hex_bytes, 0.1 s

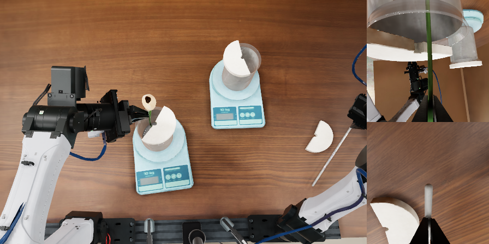R 487 828 251, -7 99 -10, 80 0 -59, 4. L -80 669 226, 80 55 22, -20 -10 97, 4. Camera 889, 1 95 30, 100 -1 0

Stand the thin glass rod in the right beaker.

8147707188278CA7A0FFF7F47DC82782C7F5814FFF
